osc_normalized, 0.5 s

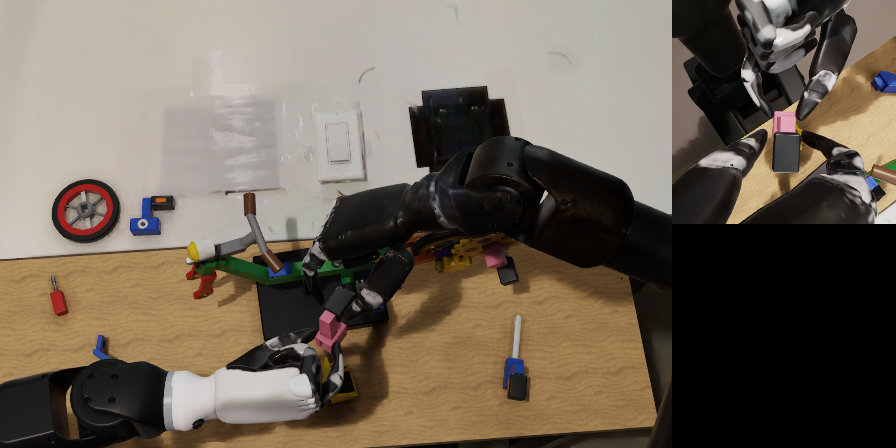R 355 -8 305, -56 31 -77, 59 80 -10, 26, tips 15 88 169, 14 131 189, 6 91 124, -8 97 116, -31 110 118. L 332 5 268, 69 -63 -36, -61 -78 18, 20, tips -12 98 162, -12 144 169, -3 110 116, 11 112 111, 35 114 109. Camera 139 15 1118, 35 -4 -94, -12 -99 0

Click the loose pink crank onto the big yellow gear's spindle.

[0.008, -0.020, 0.070, 0.003, 0.015, 0.004, 0.29, 0.000, 0.000, 0.000, 0.000, 0.000, 0.000, 0.000, 0.000, 0.000, 0.000, 0.000, 0.000, 0.000, 0.000, 0.000, -0.114, 0.086, 0.000, -0.537, 0.094, -0.101, 1.00, 0.000, 0.000, 0.000, 0.000, 0.000, 0.000, 0.000, 0.000, 0.000, 0.000, 0.000, 0.000, 0.000, 0.000, 0.000]
